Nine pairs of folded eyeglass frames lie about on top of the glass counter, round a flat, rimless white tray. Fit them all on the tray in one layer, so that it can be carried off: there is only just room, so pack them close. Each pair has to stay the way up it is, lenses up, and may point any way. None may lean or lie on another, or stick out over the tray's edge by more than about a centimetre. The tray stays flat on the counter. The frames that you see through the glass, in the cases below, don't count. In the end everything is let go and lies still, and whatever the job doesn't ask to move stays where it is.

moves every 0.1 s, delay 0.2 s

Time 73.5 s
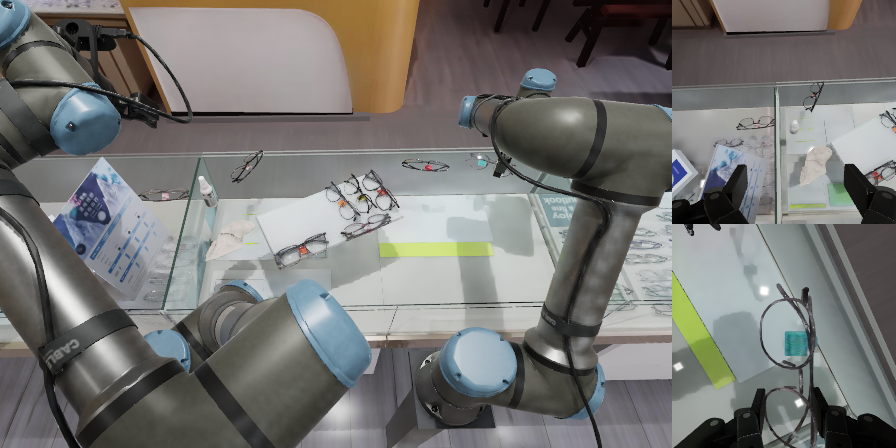C556 R623730457500600499543501590045 L403628392500588548600500499088

R501485501
R500484501
R500481500
R500481501
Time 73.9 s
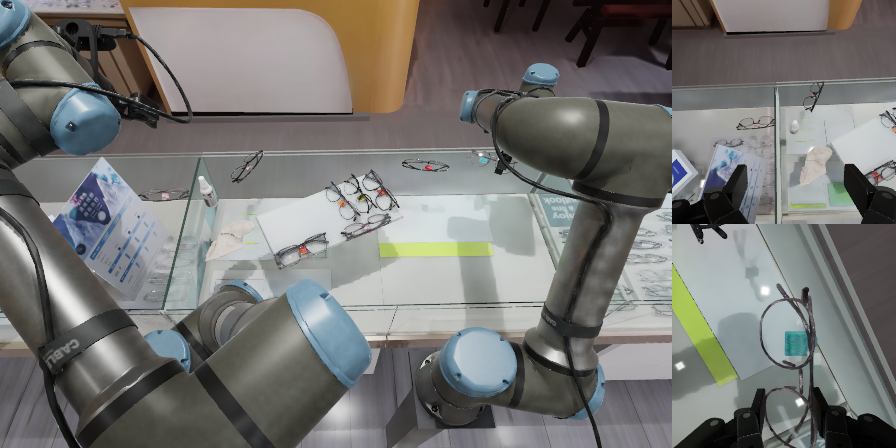C556 R623726457500600499543501590045 L403628392500588548600500499088

R501481501
R501483501
R500490501
R500495500
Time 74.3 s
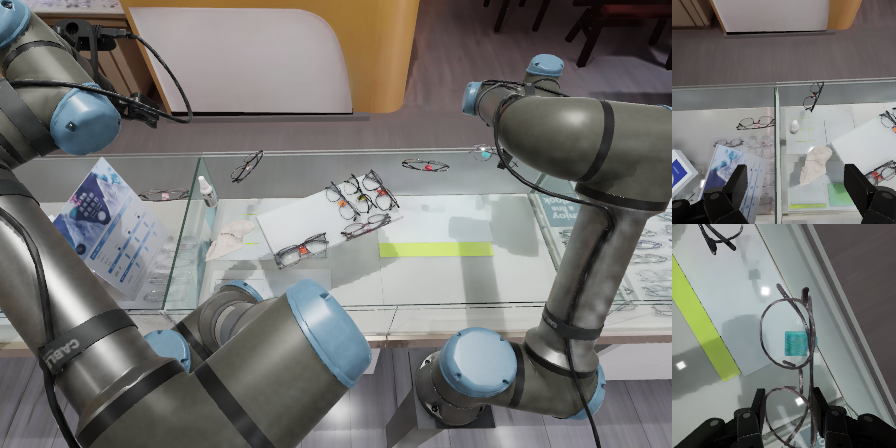C556 R623720457500600499543501590045 L403628392500588548600500499088

R500498501
R501498501
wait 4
R497499500
R488499502500501500490
R475499504500503500490
R460498506501505500490
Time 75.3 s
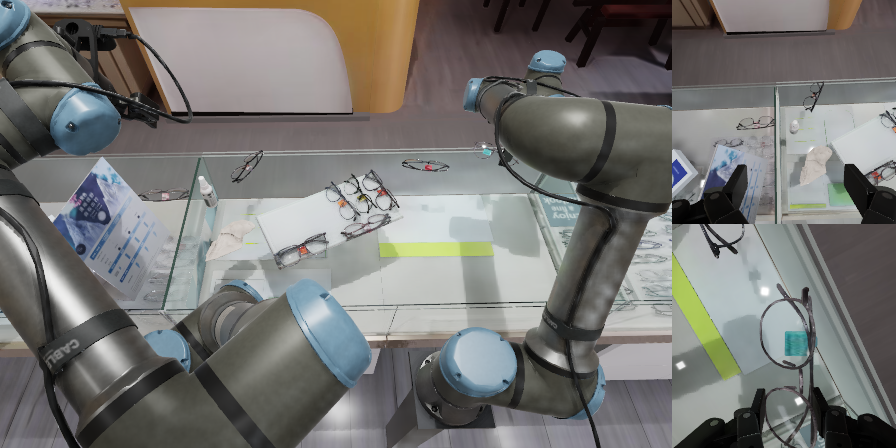C556 R623718457500600499543501590045 L403628392500588548600500499088

R447498506501506500490
R436498506501507500490
R427498504500508501490
R419498500500510501490
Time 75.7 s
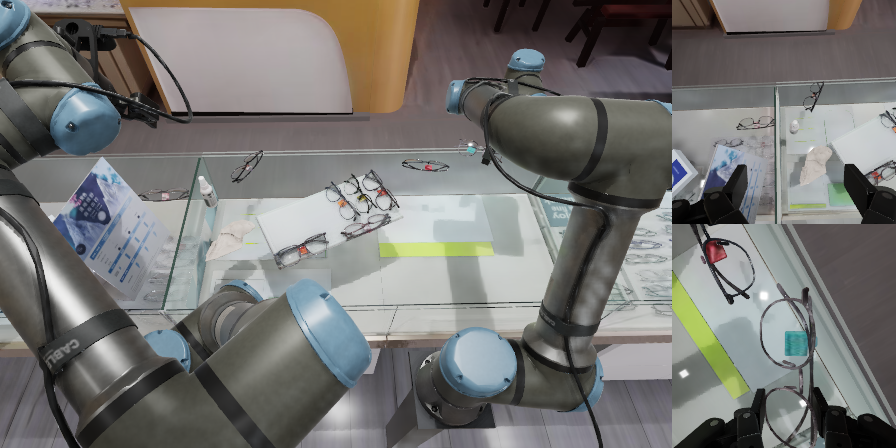C556 R608718458500600500549500587045 L403628392500588548600500499088

R412498495500510500490
R408498490501511500490
R406498485501511500490
R407499479500512501490
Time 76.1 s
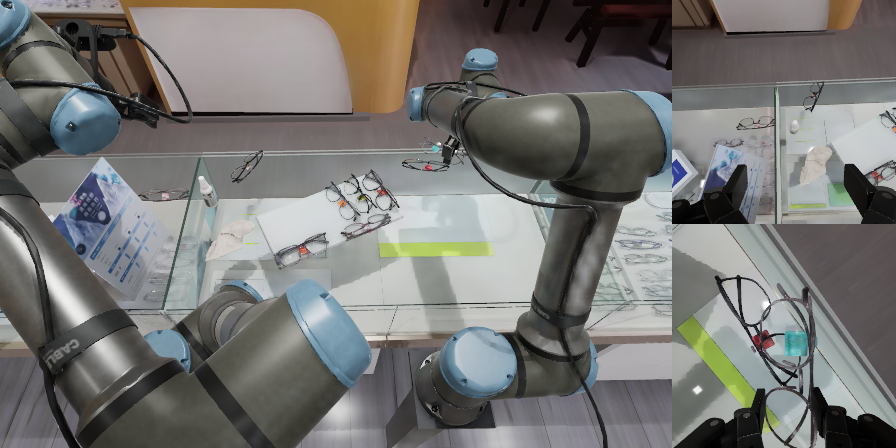C556 R579717457500600500559500581045 L403628392500588548600500499088

R407499473500512500490
R410499468500513500490
R414499463500512500490
R420500460500512500490
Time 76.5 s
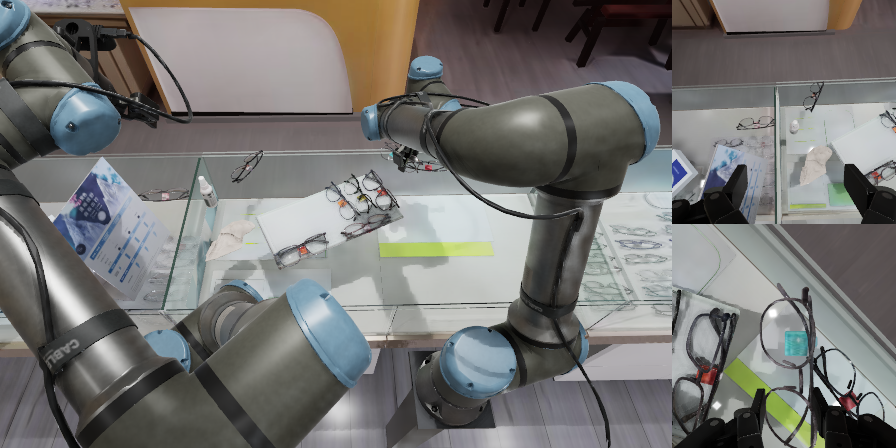C556 R546717448500600500570500571045 L403628392500588548600500499088

R426501456500511500490
R433501456500511500490
R441501456499510500490
R448501458499509501490
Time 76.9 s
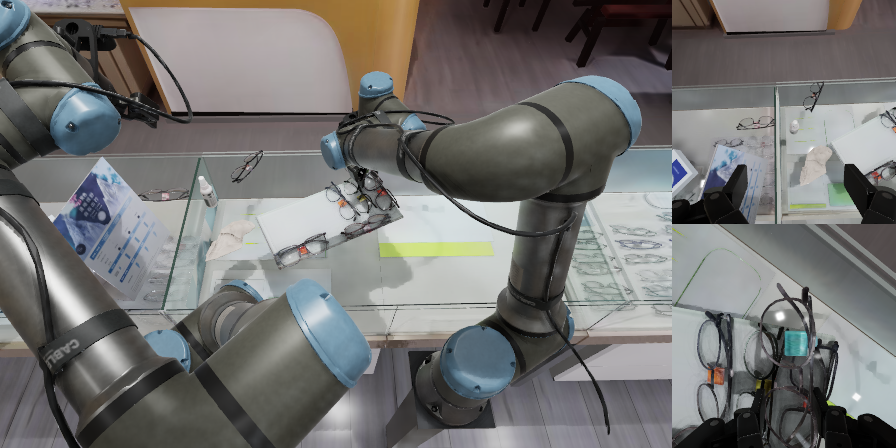C556 R518717433500600500580500560045 L403628392500588548600500499088

R457501460500508500490
R465501465500507500490
R472501471500506500490
R480501479500505500490
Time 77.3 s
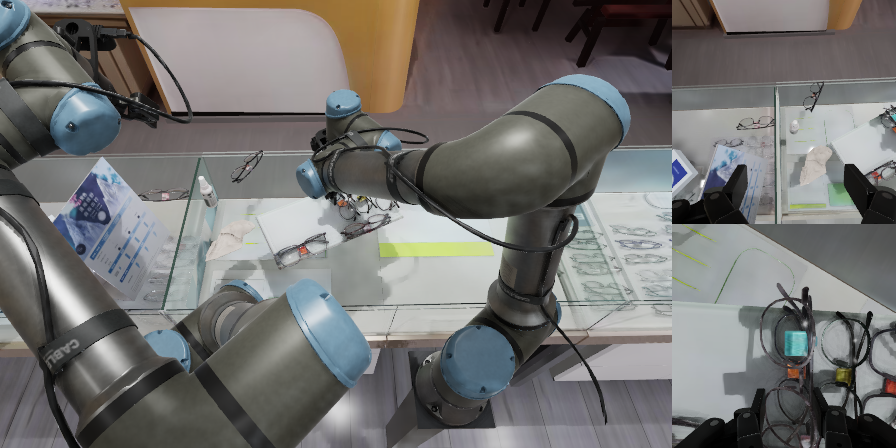C556 R500718417500600500586500551045 L403628392500588548600500499088

R488500486
R495500494
R499500498
hold
